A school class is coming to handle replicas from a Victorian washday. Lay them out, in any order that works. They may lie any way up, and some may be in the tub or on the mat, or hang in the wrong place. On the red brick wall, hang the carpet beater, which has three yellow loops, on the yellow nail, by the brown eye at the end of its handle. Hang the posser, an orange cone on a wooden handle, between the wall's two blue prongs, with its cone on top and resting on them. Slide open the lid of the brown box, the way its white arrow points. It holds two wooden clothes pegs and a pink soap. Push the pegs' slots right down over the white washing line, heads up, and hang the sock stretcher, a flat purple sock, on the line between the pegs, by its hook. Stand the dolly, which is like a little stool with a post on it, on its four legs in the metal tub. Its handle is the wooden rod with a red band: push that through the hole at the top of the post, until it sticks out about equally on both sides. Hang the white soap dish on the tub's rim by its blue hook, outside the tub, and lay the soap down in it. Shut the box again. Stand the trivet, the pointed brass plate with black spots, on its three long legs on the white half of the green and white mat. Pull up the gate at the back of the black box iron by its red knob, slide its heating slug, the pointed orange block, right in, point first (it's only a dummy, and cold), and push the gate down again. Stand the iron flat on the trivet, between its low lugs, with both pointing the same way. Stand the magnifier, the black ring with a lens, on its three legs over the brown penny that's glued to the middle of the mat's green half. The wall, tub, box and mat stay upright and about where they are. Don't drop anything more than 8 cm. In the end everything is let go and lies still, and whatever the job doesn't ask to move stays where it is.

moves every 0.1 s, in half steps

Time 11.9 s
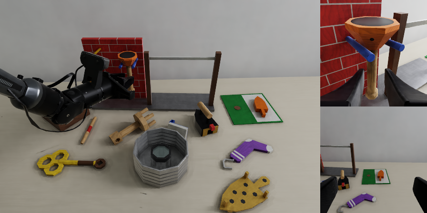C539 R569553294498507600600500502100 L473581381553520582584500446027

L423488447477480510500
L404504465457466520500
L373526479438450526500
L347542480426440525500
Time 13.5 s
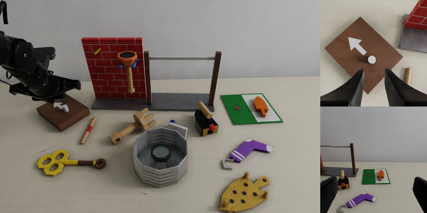C539 R569553294498507600600500502100 L426590368495586551599500510027

L495504496
L495502496
L496502499
hold
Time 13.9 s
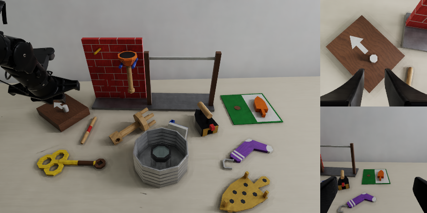C539 R569553294498507600600500502100 L425590368494586550599500511027

hold
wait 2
L500516510
L498532519
L498550529
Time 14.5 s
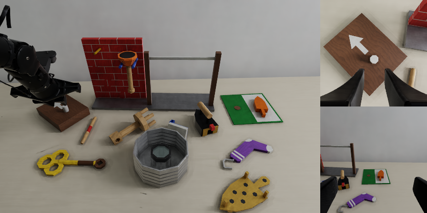C539 R569553294498507600600500502100 L425594369494587549599500511027

L497556538
L498546536
L498536533
L499516522
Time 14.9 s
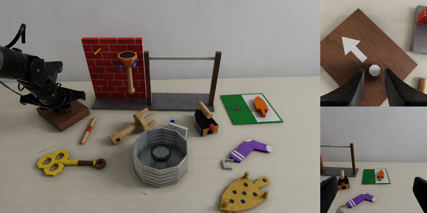C539 R569553294498507600600500502100 L424603373494588548599501511027

L499502514
L500494510
L501494508
L501494508
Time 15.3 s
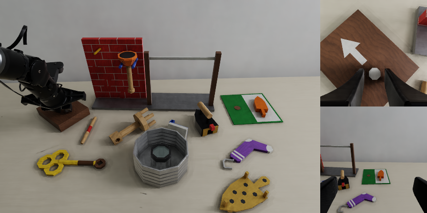C539 R569553294498507600600500502100 L424603374494587548599501511027

L500496507
L501496506
hold
hold
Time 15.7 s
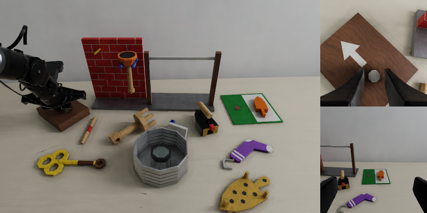C539 R569553294498507600600500502100 L424602375494587550599500511027

hold
hold
L500500500500500500482
L500500500500500500482
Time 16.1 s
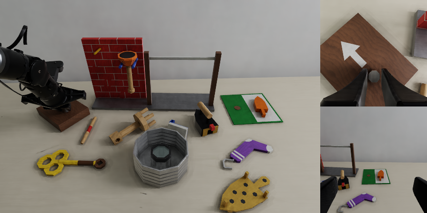C539 R569553294498507600600500502100 L424602375494587550599500511016

L500500500500500500491
L501500498500500500495
L500500500500500500495
L500500500498500499495
L482500514500500500505
L463498530
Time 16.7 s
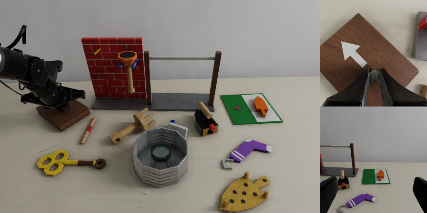C539 R569553294498507600600501502100 L422602376494586550599500511014

L443498545
L434498551
L432496554
L432498554
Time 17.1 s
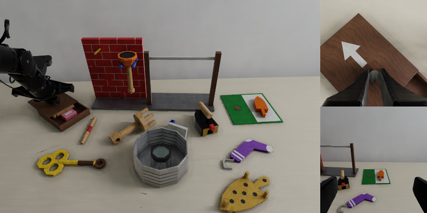C539 R569553294498507600600501502100 L411602385494586550599501511014

L436498552
L441498545
L458498533
L472498524
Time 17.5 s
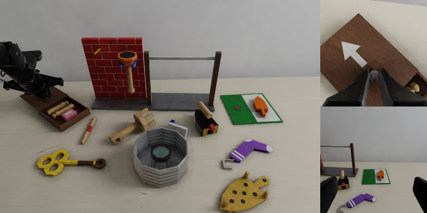C539 R569553294498507600600501502100 L402602392494586550599501511014

L487498510
L498500503
hold
hold
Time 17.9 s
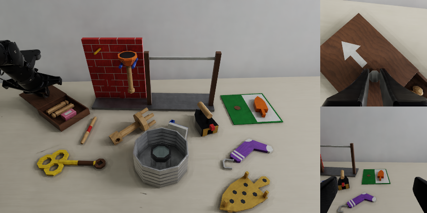C539 R569553294498507600600501502100 L400602394494586550599500511014

hold
hold
L501500498500502500531
L501500498500500500531
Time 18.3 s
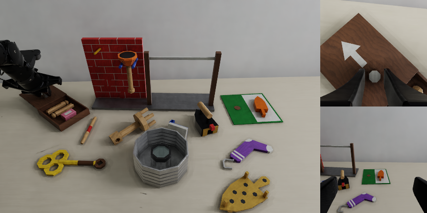C539 R569553294498507600600501502100 L400602394494586550599500510033

L501500498500500500519
hold
hold
hold
hold
